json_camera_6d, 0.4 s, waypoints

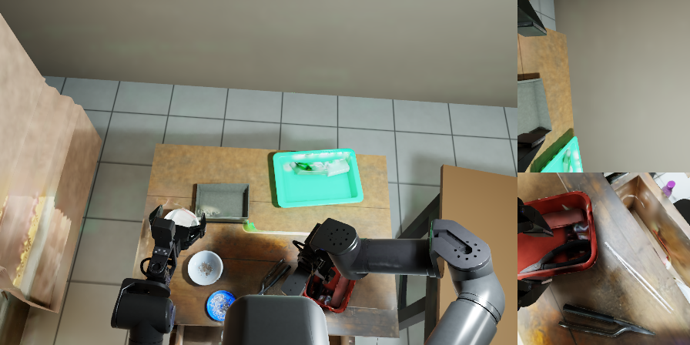R 160 278 1277, 11 50 86, -80 -47 38, 52. L -197 93 1224, 18 -72 67, 98 18 -7, 107. Camera 1342, 1 -43 -90
{"right": {"position": [0.160, 0.278, 1.277], "rotation": [-0.596, 0.724, -0.348, -0.796, -0.474, 0.376], "gripper": 0.052}, "left": {"position": [-0.197, 0.093, 1.224], "rotation": [0.071, -0.670, -0.739, 0.980, 0.184, -0.073], "gripper": 0.107}}

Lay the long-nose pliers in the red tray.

{"right": {"position": [0.101, 0.266, 1.289], "rotation": [-0.699, 0.641, -0.318, -0.715, -0.617, 0.328], "gripper": 0.052}, "left": {"position": [-0.197, 0.093, 1.224], "rotation": [0.071, -0.670, -0.739, 0.980, 0.184, -0.073], "gripper": 0.107}}
